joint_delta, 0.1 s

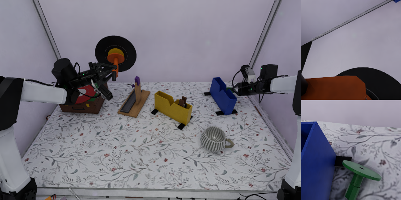R joints -12 124 88 -4 -26 -13, 578 -443 92, 75 29 -60, 28 -95 -12, 47. L joints -12 106 63 58 56 105, 444 166 298, 37 -92 13, 46 6 -88, 20. Camera -166 -6 654, 76 3 -65, 3 -100 -2

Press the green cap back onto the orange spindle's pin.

R493521480539473497499 L500500500500500500480
